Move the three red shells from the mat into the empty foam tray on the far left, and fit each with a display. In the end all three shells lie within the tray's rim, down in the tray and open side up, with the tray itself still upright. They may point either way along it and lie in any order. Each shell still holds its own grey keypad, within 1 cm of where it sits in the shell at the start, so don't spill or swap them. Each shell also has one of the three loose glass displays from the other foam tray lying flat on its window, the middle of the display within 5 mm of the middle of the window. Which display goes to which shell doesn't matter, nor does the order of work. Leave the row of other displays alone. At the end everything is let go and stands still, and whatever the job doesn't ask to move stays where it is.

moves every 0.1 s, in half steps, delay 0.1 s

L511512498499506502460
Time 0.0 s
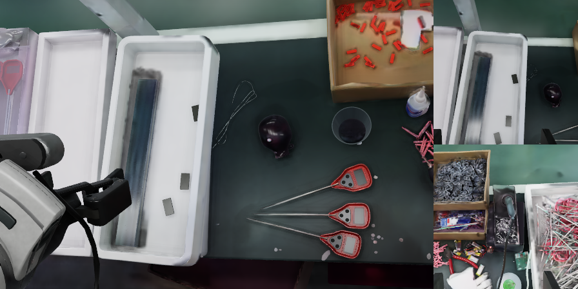C572 R608647272501587549600502494089e589601121 L425647276501588548600499499088e444600126

L523524493498510503460
L546550487496524507460
L568568482495536508460
L586586476493552512460
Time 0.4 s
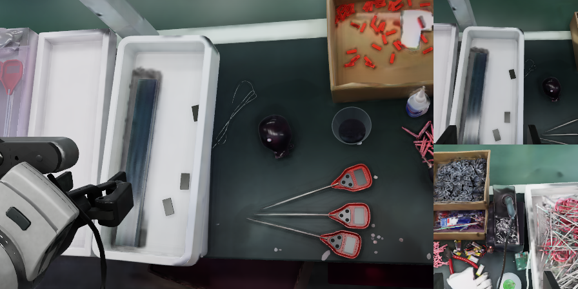C572 R608647272501587549600502494089e589601121 L429653275503590544600502491058e441600126

L597592474493562515466
L597592474492570516475
L592588475494572517484
L584584480494574517493
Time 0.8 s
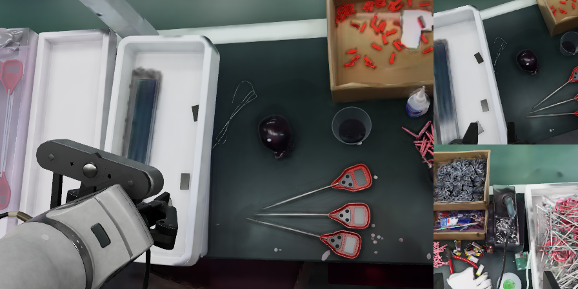C572 R608647272501587549600502494089e589601121 L443667270509593536591507459023e433600127

L577582483491574518500
L575580486491574518500
L574580488488574519500
L574580488488574519500
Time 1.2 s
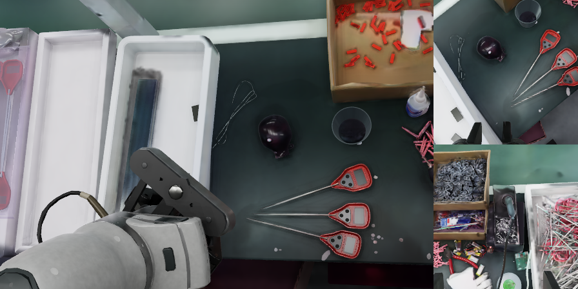C572 R608647272501587549600502494089e589601121 L454679266512596527570511429023e424596132

L574582488488576519500
L573586489488576519500
L571590488487576518500
L570598490485574519500
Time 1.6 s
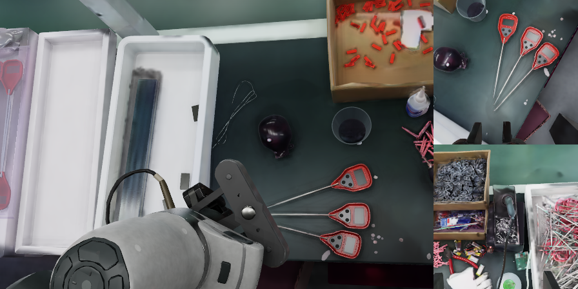C572 R608647272501587549600502494089e589601121 L465691263512598516538511408023e419587146

L570602490485574519500
L565614494485574519500
L563622497485574519500
L550622503487562518500
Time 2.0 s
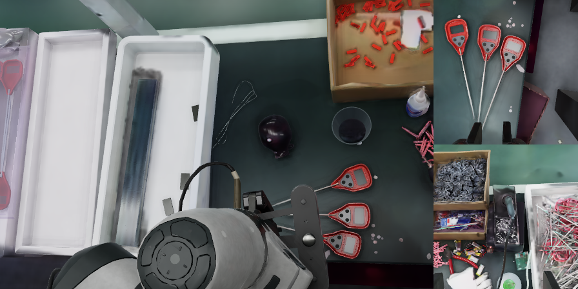C572 R608647272501587549600502494089e589601121 L473704259508599508506507400023e421578163

L538620507489552517500
L525598513493538512500
L514578516495526508500
L508548517497516505500
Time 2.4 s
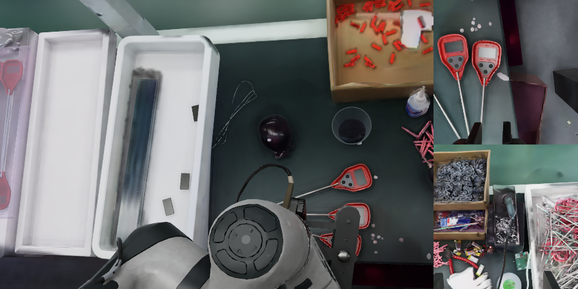C572 R608647272501587549600502494089e589601121 L478721257501600500480500402023e433572185

L506524516499510502500
L508508514502506501500
L509498513
L508496510
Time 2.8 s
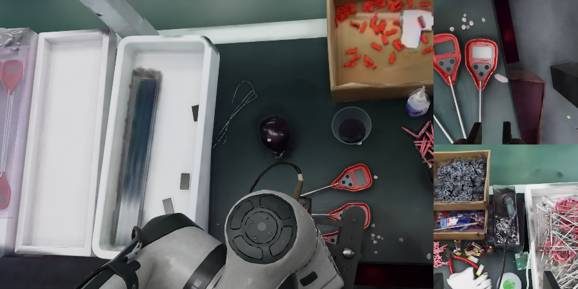C572 R608647272501587549600502494089e589601121 L478725258499600499478498403023e437572192

L506496509
L506498506
L504498505
hold
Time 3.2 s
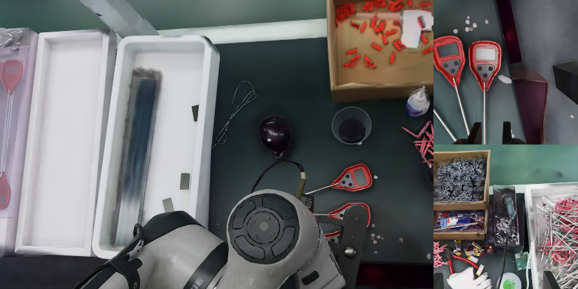C572 R608647272501587549600502494089e589601121 L479724259500600500476500403023e437572192

hold
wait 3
L500518507
L499534516
L500564522
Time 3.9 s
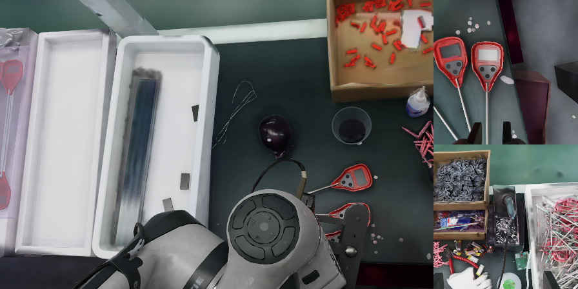C572 R608647272501587549600502494089e589601121 L479725260500600501476501403023e439573195

L499588523497502501500
L500594519
L501594513
L502578508
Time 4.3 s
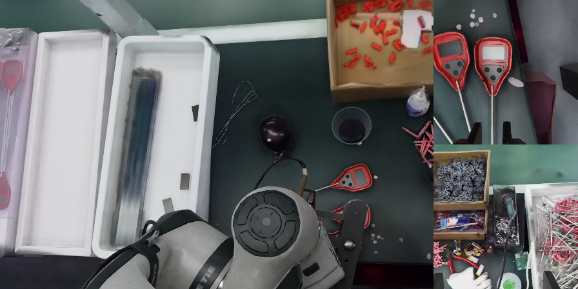C572 R608647272501587549600502494089e589601121 L479736263500600501476501403023e447575205

L504562505
L506542502
L507528500
L506518502
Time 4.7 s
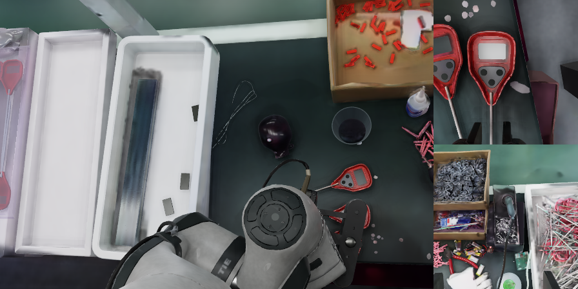C572 R608647272501587549600502494089e589601121 L479743263499600500475500403023e454578214

L504510500
L503506499
hold
hold
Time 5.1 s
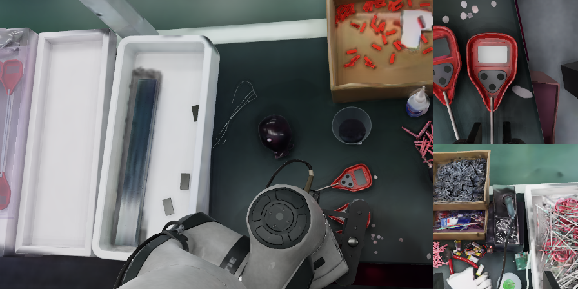C572 R608647272501587549600502494089e589601121 L479745264499600500475500403023e455579216

hold
hold
hold
hold
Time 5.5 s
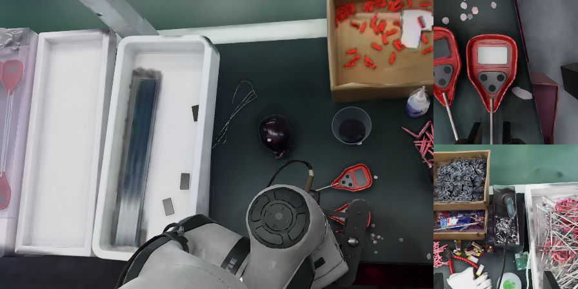C572 R608647272501587549600502494089e589601121 L479745263500600500475500403023e455580216

hold
hold
L500500500500500500485
L500500500500500500485
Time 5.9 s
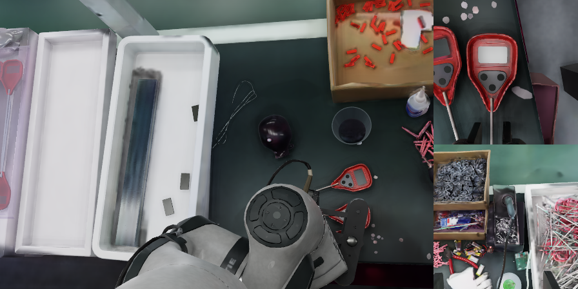C572 R608647272501587549600502494089e589601121 L479745263500600499475499403020e455580216

L500500500500500500485
L500500500500500500494
hold
hold
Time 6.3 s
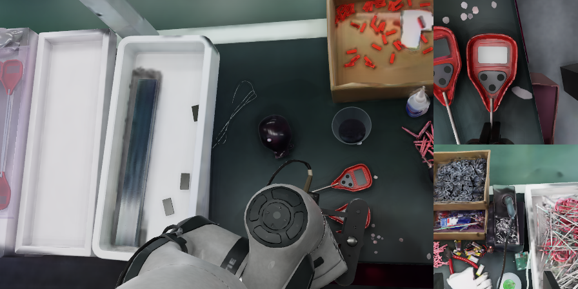C572 R608647272501587549600502494089e589601121 L479745263500600499475499403005e455580216

hold
hold
L500500500500500500490
hold
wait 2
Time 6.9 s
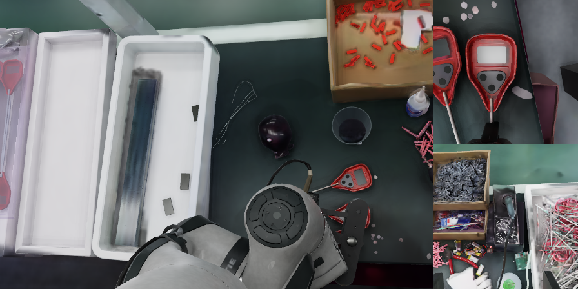C572 R608647272501587549600502494089e589601121 L479745264500600500475500403002e455579216

L500484500
L500470500
L500442500
L498414499
L497406493
L498408489
L496432483
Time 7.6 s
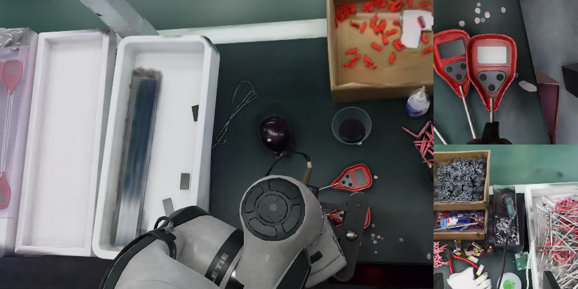C572 R608647272501587549600502494089e589601121 L480736266501600500475500403002e450576209

L493456477
L492476476
L489486476
L491488480
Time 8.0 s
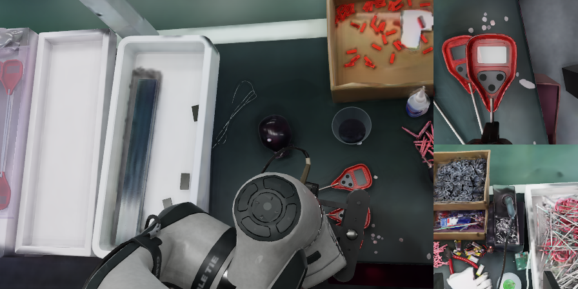C572 R608647272501587549600502494089e589601121 L480732266502600501475501403002e445574204

L492488483
L494488487
L496488491
L499492494
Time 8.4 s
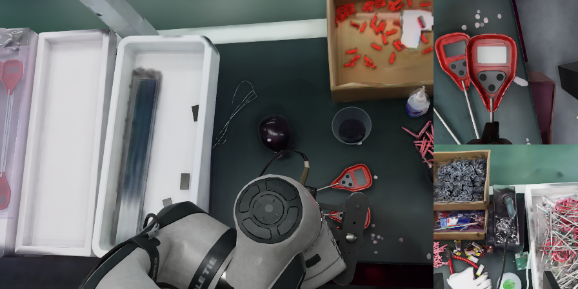C572 R608647272501587549600502494089e589601121 L479731264500600499475499403002e444574202

L499496497
hold
hold
L501504503
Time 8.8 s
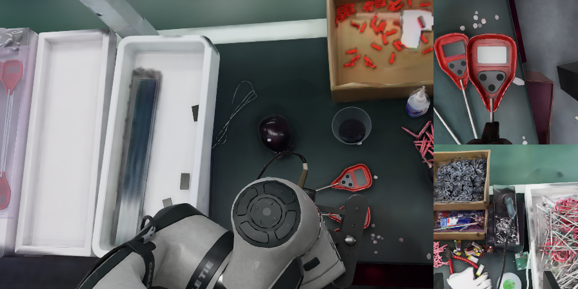C572 R608647272501587549600502494089e589601121 L479730263500600500476500403002e443573200

L501504503
L501504503
L501504503
L501504503
L501504503
L501504503
L501486503
L501466503502498501497
L501426503502488501497
L500388504503480499497
L471354515504468498497
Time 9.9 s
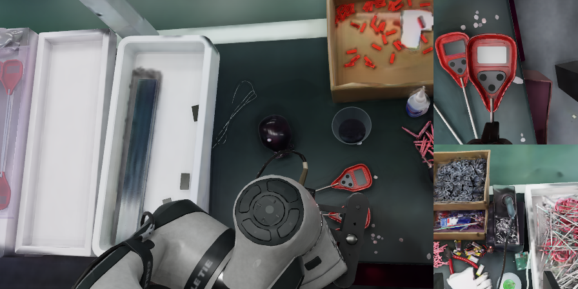C572 R608647272501587549600502494089e589601121 L479725263499600498479498402002e439573195

L443334526504460498497
L393362541504450498497
L359398555504444498497
L334444560504438498497
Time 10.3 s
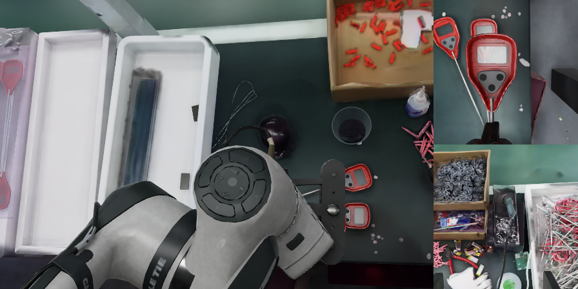C572 R608647272501587549600502494089e589601121 L469705269500600499502499400002e429573181

L326476565503434499497
L327492568500430500497
L332496571499428502497
L332500578498426503497
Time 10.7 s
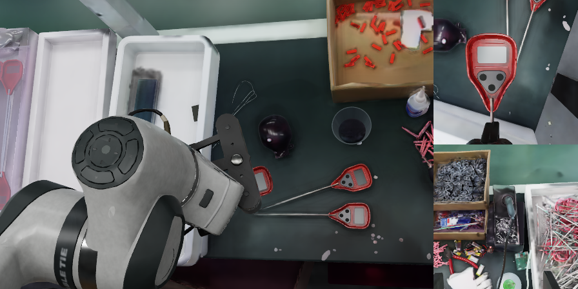C572 R608647272501587549600502494089e589601121 L443702278502600501536500407002e427573177

L330502582498426503497
L328506585497426505497
L327506587498426503497
L329508590496426502497
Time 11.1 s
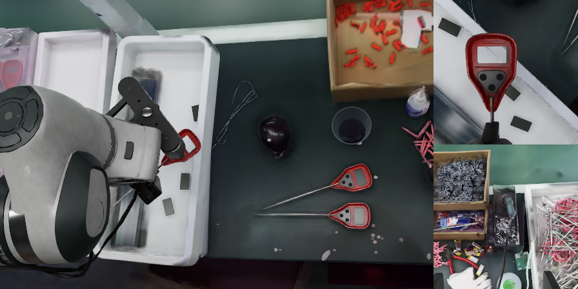C572 R608647272501587549600502494089e589601121 L417701288500600501568500427002e429573186

L330508593497428501497
L331510594497432501497
L331510594497434501497
L333510591497440498497
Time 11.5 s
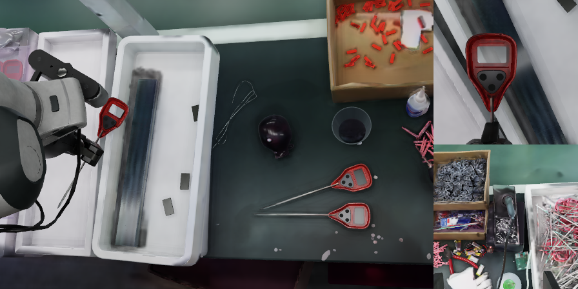C572 R608647272501587549600502494089e589601121 L392701299499600502589501455002e429574201

L336512590497444498497
L361532580497454498497
L386552572497464498497
L434570555497474498497
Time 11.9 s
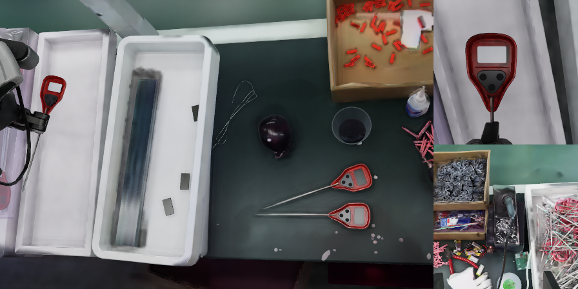C572 R608647272501587549600502494089e589601121 L369703308499600501598501478002e427579218

L470578540498482496497
L496574528499490497497
L507566523502494497497
L508558521506496499497
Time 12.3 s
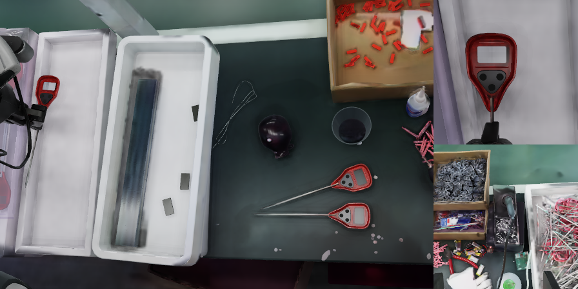C572 R608647272501587549600502494089e589601121 L367714310499600497599500484002e426584229

L504552519507496500497
L503542518508496498497
L503534514508496498497
L501526513507498497497
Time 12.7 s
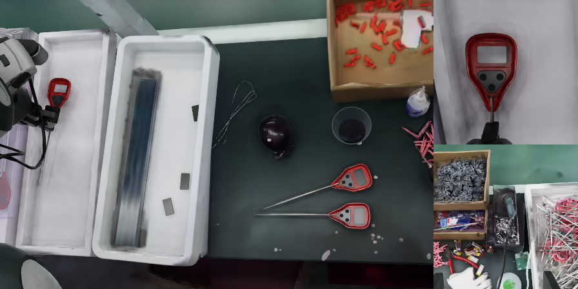C572 R608647272501587549600502494089e589601121 L368720311499600497599500485002e426587233

L500520512507498497497
L500514512508498498497
L499510513508498498497
L500508512508498498497
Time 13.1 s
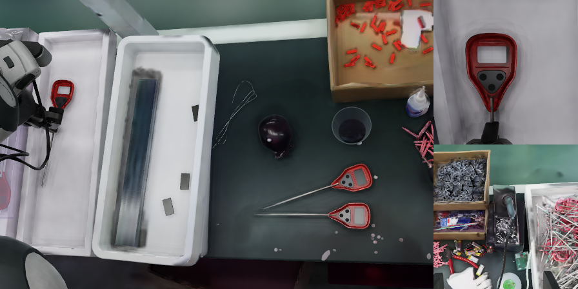C572 R608647272501587549600502494089e589601121 L368721311499600497599500485002e426587234

L500508512508498498497
L500508512508498498497
L500508507506500499497
L501506503
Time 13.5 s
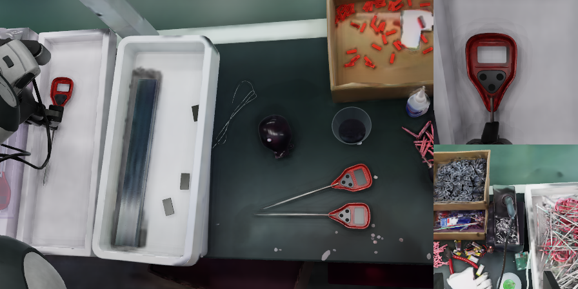C572 R608647272501587549600502494089e589601121 L368721313499600499599500487002e426587234

hold
hold
hold
hold
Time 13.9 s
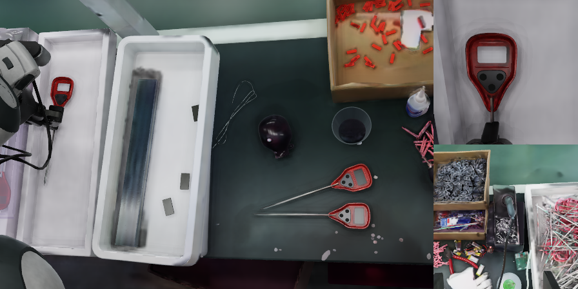C572 R608647272501587549600502494089e589601121 L368722313500600500599500486002e425588234

hold
L502502501500500500514
L502502501500500500509
L503500499500500500508
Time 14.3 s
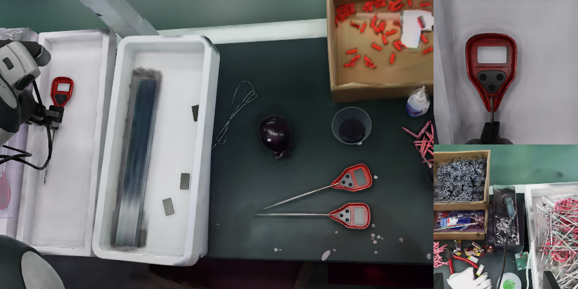C572 R608647272501587549600502494089e589601121 L368722313500600500599500486012e425588234

hold
L497482498
L497466498
L499432497500504500500
L502400497500508500500
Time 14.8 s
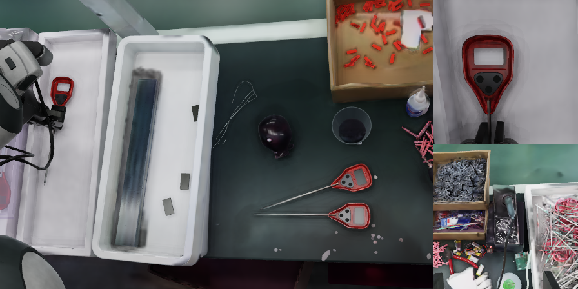C572 R608647272501587549600502494089e589601121 L368721314500600501599500485012e426586232

L539380480498520499512
L575372460496528500512
L624402439494538498509
L656436422494542498500
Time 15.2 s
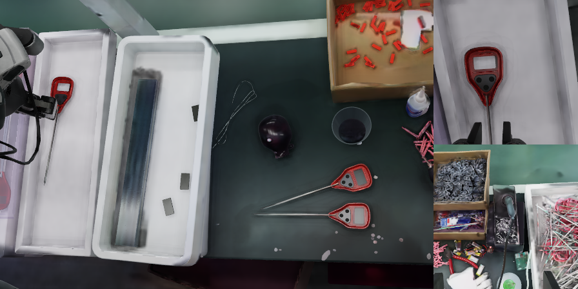C572 R608647272501587549600502494089e589601121 L374707314499600502597502474024e427581223

L675468410494548498500
L679484405494552498500
L675488407497554501500
L667486412499558502500
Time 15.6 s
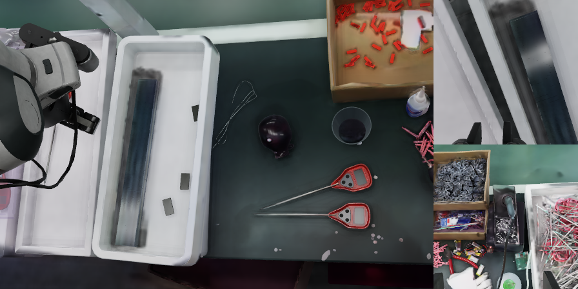C572 R608647272501587549600502494089e589601121 L401704304501600499587499451024e431575208

L662486416502560501500
L660484419503564502500
L656486422503564502500
L655486423503564502500
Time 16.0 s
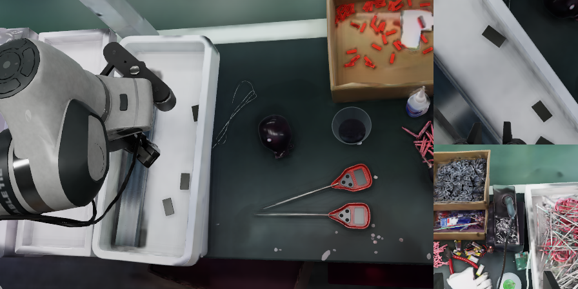C572 R608647272501587549600502494089e589601121 L426704294501600499568498427024e433573196

L654486425503564502500
L653488427503564502500
L654490429503562502500
L653494431503560502500
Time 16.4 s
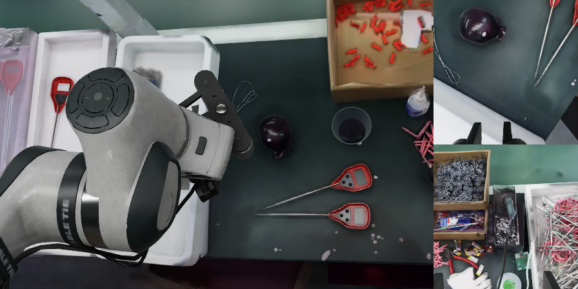C572 R608647272501587549600502494089e589601121 L451704284501600499541499409024e433572187

L649514436503556502500
L648534438503552499500
L626572447501546498500
L603602457498542499500
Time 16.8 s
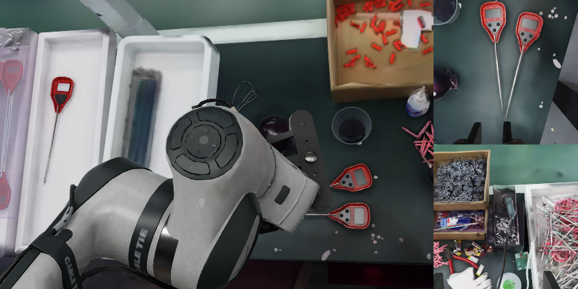C572 R608647272501587549600502494089e589601121 L472706276500600501517501402024e435572186

L565618472497532501500
L539624487496526502500
L519604496496518502500
L511582502496512502500
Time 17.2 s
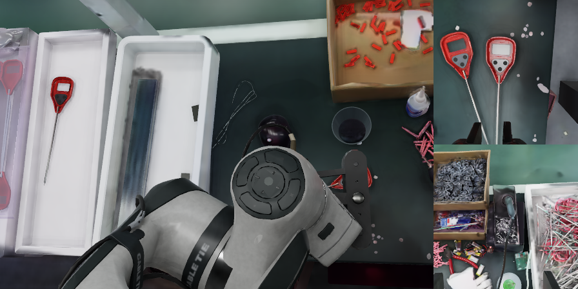C572 R608647272501587549600502494089e589601121 L482723271500600501500501400024e442573197

L508550505497506501500
L510524506
L509506508
L509498508
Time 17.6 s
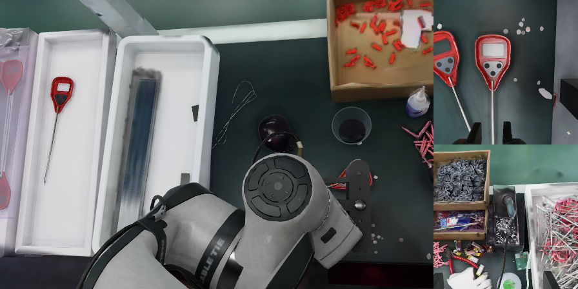C572 R608647272501587549600502494089e589601121 L482730271500600501497501400024e446574205

L509496508
L507498507
L507498504
L504500500
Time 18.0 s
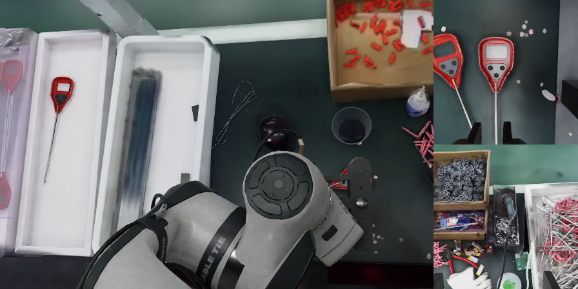C572 R608647272501587549600502494089e589601121 L483729272501600501497501400024e447575205

hold
L497502498
L497502498
L497500498
